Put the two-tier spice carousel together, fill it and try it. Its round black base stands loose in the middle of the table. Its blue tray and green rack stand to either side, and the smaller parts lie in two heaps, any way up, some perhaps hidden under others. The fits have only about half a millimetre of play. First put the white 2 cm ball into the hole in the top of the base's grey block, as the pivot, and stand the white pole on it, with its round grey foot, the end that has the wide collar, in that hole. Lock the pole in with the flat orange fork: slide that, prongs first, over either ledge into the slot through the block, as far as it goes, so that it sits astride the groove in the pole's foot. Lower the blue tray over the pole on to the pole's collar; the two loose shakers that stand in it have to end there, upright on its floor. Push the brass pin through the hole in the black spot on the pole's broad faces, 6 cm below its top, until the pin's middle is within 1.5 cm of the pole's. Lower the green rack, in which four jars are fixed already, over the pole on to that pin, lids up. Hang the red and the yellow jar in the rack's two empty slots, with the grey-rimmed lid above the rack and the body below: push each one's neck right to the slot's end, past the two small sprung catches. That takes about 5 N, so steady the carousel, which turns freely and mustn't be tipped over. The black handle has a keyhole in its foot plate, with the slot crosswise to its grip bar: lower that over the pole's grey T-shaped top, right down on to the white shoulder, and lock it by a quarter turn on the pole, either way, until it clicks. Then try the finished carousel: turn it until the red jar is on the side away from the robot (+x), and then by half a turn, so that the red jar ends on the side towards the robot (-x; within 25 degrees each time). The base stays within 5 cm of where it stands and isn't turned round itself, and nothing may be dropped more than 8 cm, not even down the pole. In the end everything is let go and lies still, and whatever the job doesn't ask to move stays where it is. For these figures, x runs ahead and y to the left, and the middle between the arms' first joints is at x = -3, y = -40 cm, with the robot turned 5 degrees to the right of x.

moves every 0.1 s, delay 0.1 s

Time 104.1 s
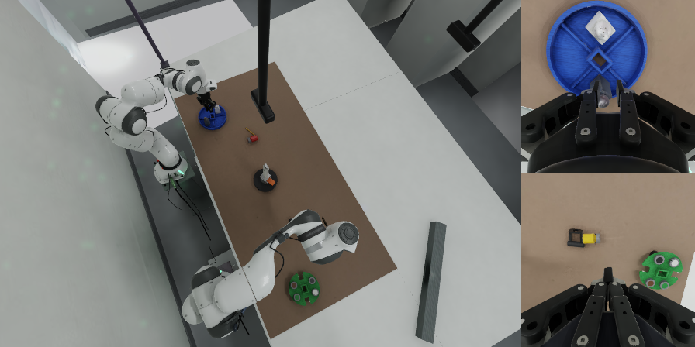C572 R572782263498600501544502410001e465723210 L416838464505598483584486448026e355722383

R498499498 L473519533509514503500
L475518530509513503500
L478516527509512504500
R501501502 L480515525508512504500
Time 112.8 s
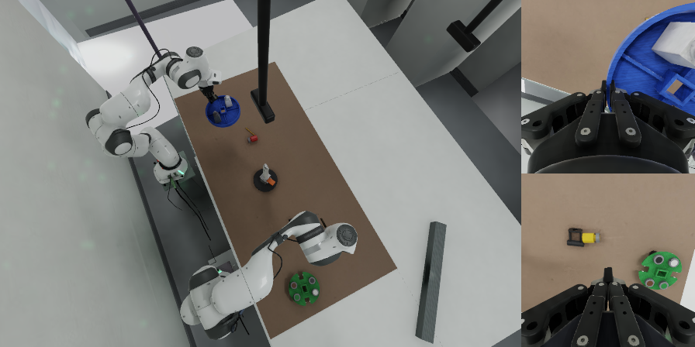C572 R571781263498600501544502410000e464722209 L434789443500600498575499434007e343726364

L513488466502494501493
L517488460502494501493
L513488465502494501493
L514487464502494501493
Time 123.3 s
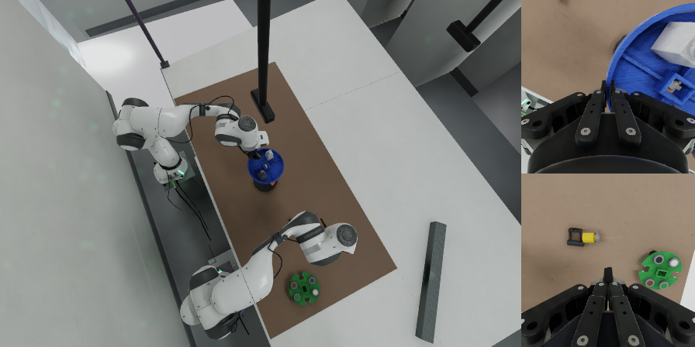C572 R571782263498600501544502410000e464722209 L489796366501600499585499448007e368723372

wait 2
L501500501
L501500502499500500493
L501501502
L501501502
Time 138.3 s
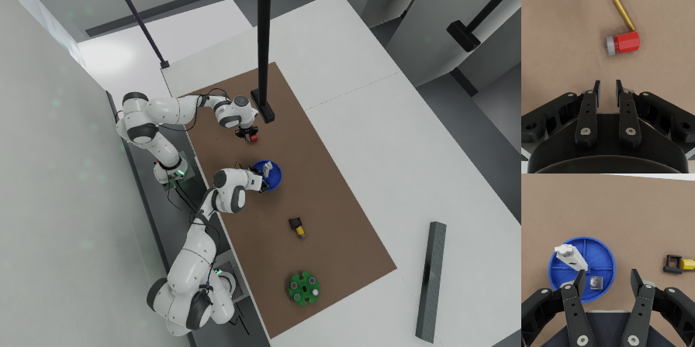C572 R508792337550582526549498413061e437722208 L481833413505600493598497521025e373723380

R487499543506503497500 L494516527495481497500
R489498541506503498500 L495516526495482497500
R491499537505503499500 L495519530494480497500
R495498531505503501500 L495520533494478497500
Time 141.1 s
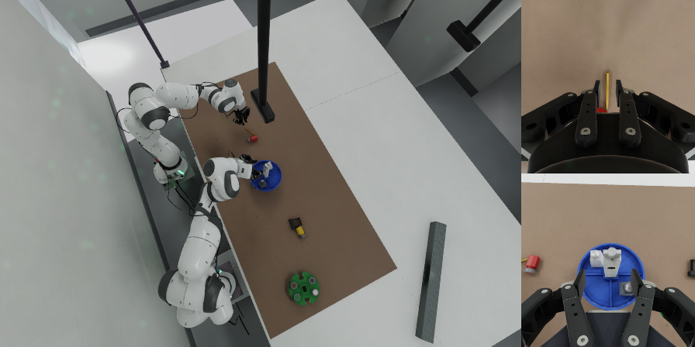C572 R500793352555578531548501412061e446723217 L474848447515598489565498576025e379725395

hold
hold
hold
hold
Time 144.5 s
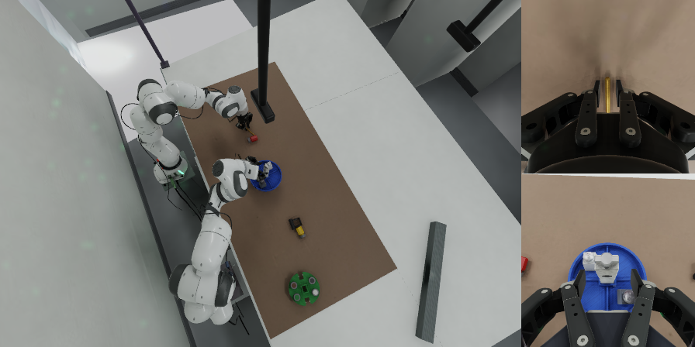C572 R507803354553580529547500412061e454723222 L477861445515598486567500574025e385728403

R509498509 L502504502
R508497508 L502503501
R508496508 L501502500
R508495508
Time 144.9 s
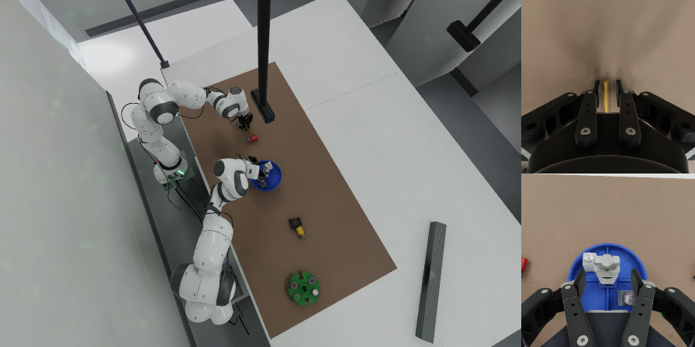C572 R507804354553580529547500412061e455724222 L477862445514598488567500574025e386729404

R508495508
R506497507501500499460 L500500500500500500476
R504499505500500500460 L500500500500500500476
R501500503500500500460 L500500500500500500476
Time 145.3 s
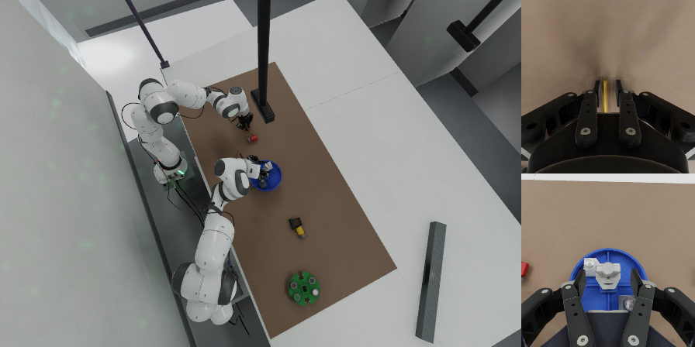C572 R509803355554579530547501412053e456724223 L478862445514598488567500574016e386729404

R499500500500500500460 L499500500500500500492
R498500499499500499469 L499500500500500500493
R497500499499500499469 L499500500500500500493
R498500499499500500469
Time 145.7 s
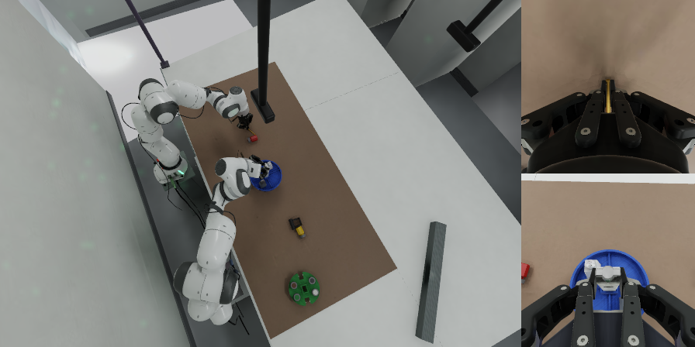C572 R510803356554579530547501412031e457724223 L478862445514598488567500574007e386729404

hold
hold
hold
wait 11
R499501500 L499497500
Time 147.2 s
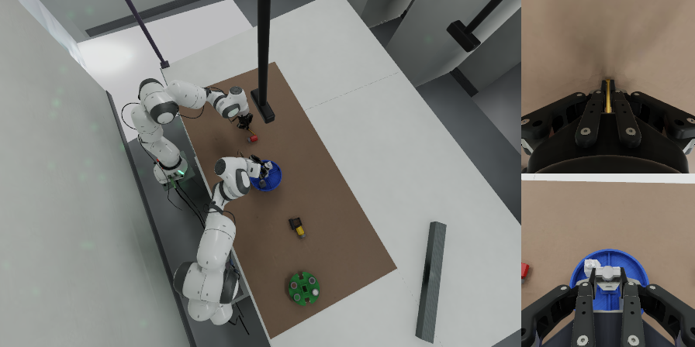C572 R509803356554579529547501412031e457724224 L478862445514598488567500574007e386729404

R499502501500500500490 L499494500
R499502501 L499484499
R499502501 L499474499
R499502501 L501462497500502499493
R500502501 L502453494500503498493
R500502501 L508452486499508494493
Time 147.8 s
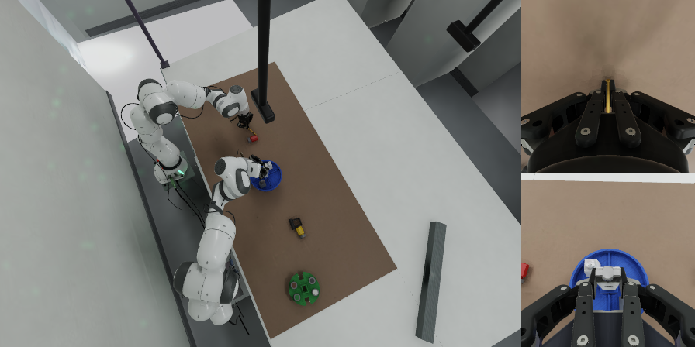C572 R509803356554579529547501412031e457724224 L478857446514598489567499574007e384728402

R500502501 L512455478498512491493
R500502501 L516462470497517488493
R500502501 L519468465496520486493
R500502501 L520473461496522485493
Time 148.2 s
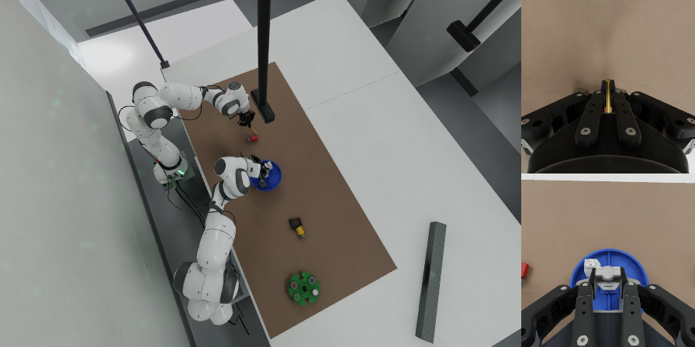C572 R509803356554579529547501412031e458724224 L484847440522597485576493564007e381726396

R500502501 L521475459497522484493
R500502501 L521475459497522484493
R500502501 L521474459498523483493
R500502501 L521473460498523482493
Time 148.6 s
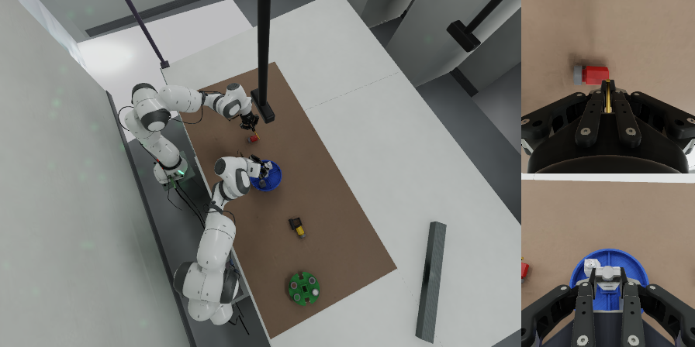C572 R509803356554579529547501412031e458724224 L491843430531592476587483546007e381725394

R500502501 L521472460498523482493
R500502501 L522472460497523482493
R500502501 L523471459497523483493
R500502501 L525469459497523482493
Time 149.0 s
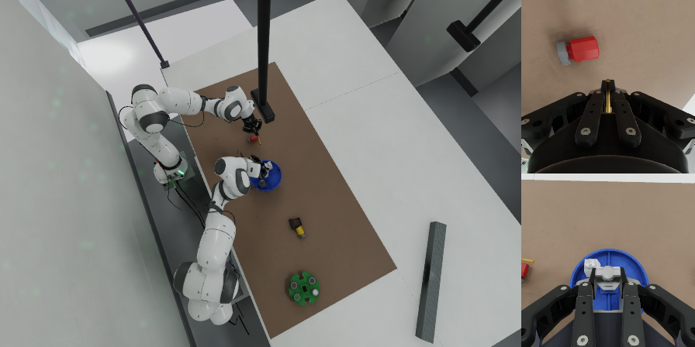C572 R509803356554579529547501412031e458724224 L497839419538586467592469526007e380725392

R500502501 L528468459496523482493
R500502501 L529468459496523481493
R500502501 L530469459495524481493
R500502501 L532470459495524481493
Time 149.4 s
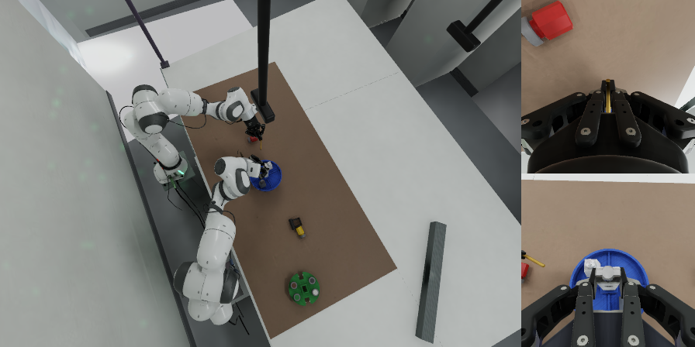C572 R509803356554579529547501412031e458724224 L503833409542580457589456506007e381725392

R500502501 L534471460495524481493
R500502501 L536473460494523481493
R500502501 L536473460494523480493
R500502501 L536474460494523480493
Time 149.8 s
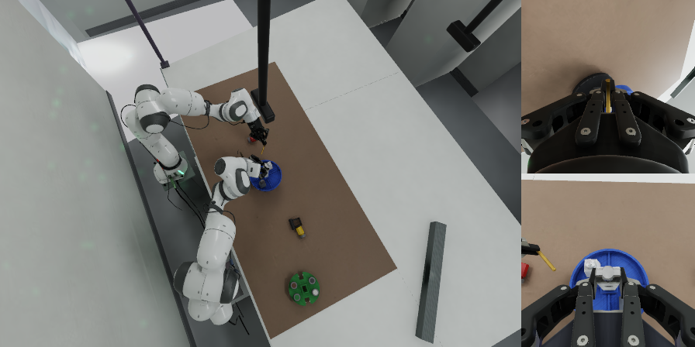C572 R509803356554579529547501412031e458724224 L509828400542573447582444489007e383726393

R500502501 L536473460494524480493
R500502501 L536472460494524481493
R500502501 L537471459493524481493
R500502501 L537471460493523480493
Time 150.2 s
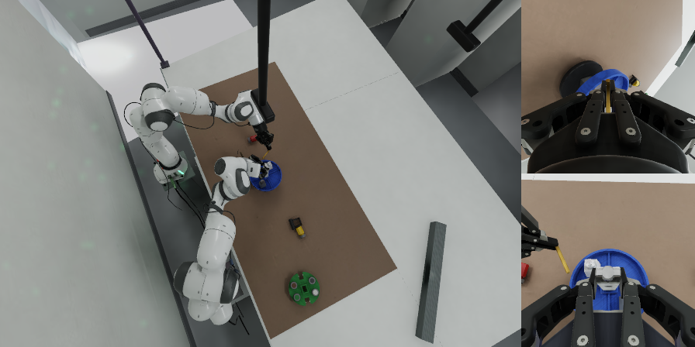C572 R509803356554579529547501412031e458724224 L517822388538565434566431471007e388728397

R500502501 L537472460493523480493
R500502501 L529477470494517485493
R500502501 L527478473494516486493
R500502501 L524480475495515487493
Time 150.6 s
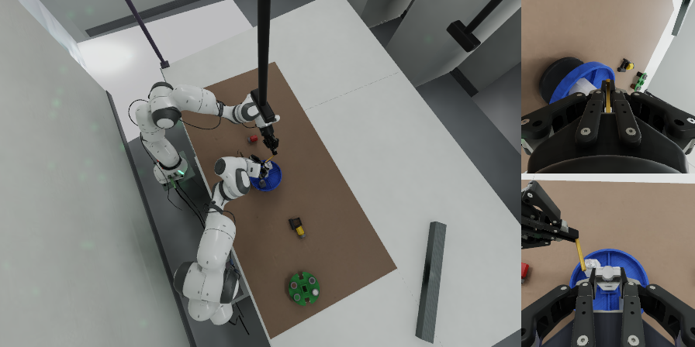C572 R509803356554579529547501412031e458724224 L524818379534557425550422463007e394731402

R500502501 L522480475496516487493
R500502501 L518483480497512490493
R500502501 L516485482497511491493
R500502501 L514487484498511491493
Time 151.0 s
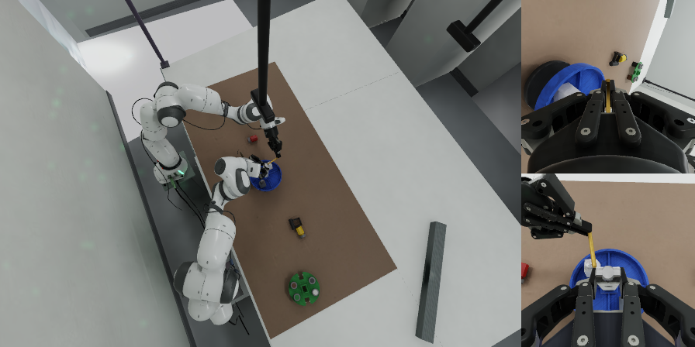C572 R509803356554579529547501412031e458724224 L528815374531553421539417460007e398734404

R500502501 L512487485498511492493
R499502501 L512488486498510492493
R499502501 L511488486498509493493
R500502501 L510490488499508494493
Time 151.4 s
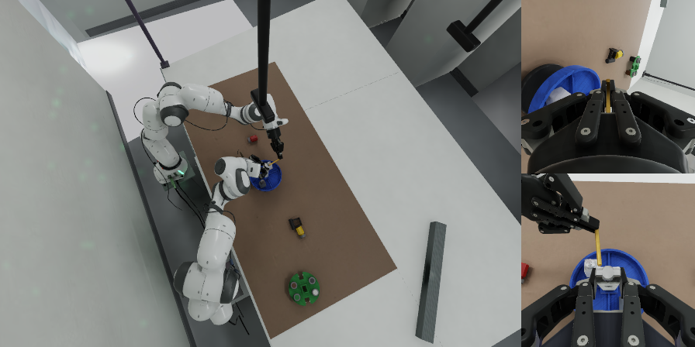C572 R509803356554579529547501412031e458724224 L530813371528551418533415459007e401736406

R500502501 L509490488499508494493
R500502501 L509489488499508494493
R500502501 L508490489499507494493
R500502501 L507491491499506495493
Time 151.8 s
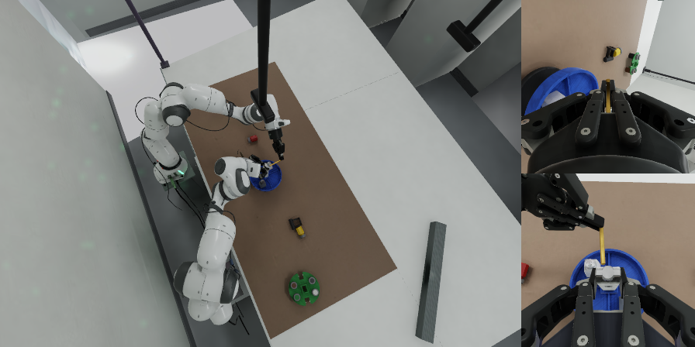C572 R509803356554579529547501412031e458724224 L532812370526550417529414457007e402737407

R499502501 L506492492499505496493
R499502501 L504493493499504497493
R499502501 L504493493499504497493
R500502501 L504493493499504497493
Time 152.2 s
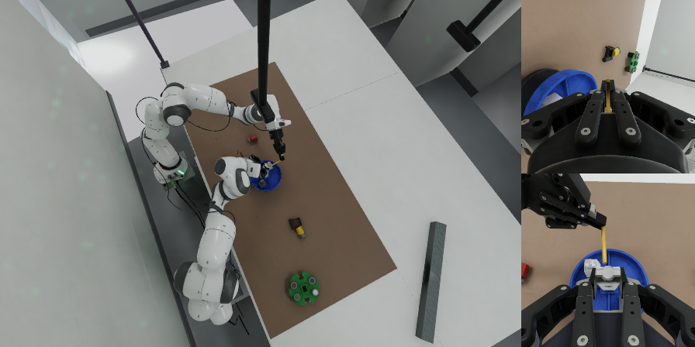C572 R509803356554579529547501412031e458724224 L532812369525549417527414457007e403738407

R500502501 L504494495499503497493
R500502501 L503496497499502498493
R499502501
R499502501
